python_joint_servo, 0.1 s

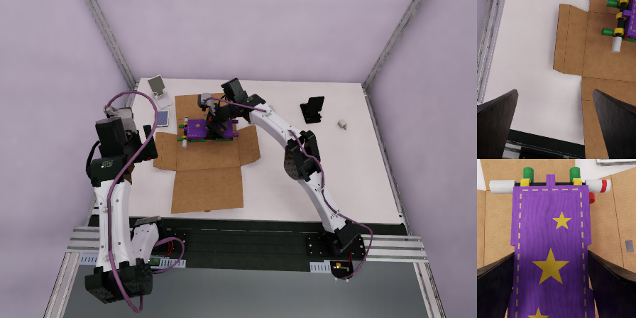R joints 39 148 140 -38 -44 -37, 417 163 109, -5 86 -52, 100 7 2, 75. L joints 13 48 58 -50 1 0, 235 357 230, 76 17 -63, 22 -98 1, 86. Camera -187 29 930, 49 1 -87, 3 -100 0
right.servo_j([0.676, 2.578, 2.436, -0.661, -0.772, -0.645])
right.gripper.move(0.075)
left.servo_j([0.227, 0.836, 1.014, -0.864, 0.021, -0.009])
left.gripper.move(0.086)

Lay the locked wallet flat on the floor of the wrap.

right.servo_j([0.692, 2.580, 2.445, -0.655, -0.833, -0.666])
right.gripper.move(0.034)
left.gripper.move(0.087)
